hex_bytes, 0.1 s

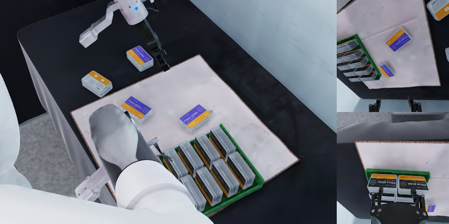R -31 844 437, 23 97 11, -46 1 89, 69. L -11 736 754, 46 87 -18, -12 26 96, 69. Camera 932, 0 79 61, 100 0 0

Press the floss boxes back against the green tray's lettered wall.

800800800800800800000800800800800800800000
